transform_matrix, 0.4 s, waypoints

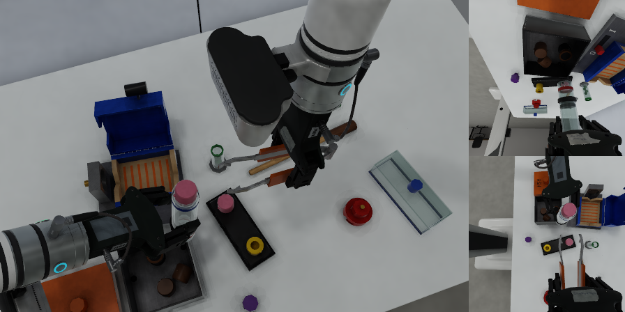R 344 -71 196, -8 11 -99, 100 2 -8, 40. L 337 73 144, 15 -81 -57, 98 20 -3, 34. Camera 170 53 679, 38 -12 -92, -30 -95 0
right matrix: -0.014 0.997 -0.081 0.344 0.994 0.022 0.109 -0.071 0.110 -0.079 -0.991 0.196; gripper: 0.040
left matrix: -0.137 0.979 0.152 0.337 0.552 0.203 -0.809 0.073 -0.823 -0.027 -0.568 0.144; gripper: 0.034

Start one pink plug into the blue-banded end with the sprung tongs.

right matrix: -0.182 0.983 -0.025 0.351 0.983 0.182 0.030 -0.125 0.034 -0.020 -0.999 0.105; gripper: 0.038
left matrix: -0.173 0.974 0.150 0.338 0.580 0.223 -0.783 0.072 -0.796 -0.048 -0.603 0.143; gripper: 0.020
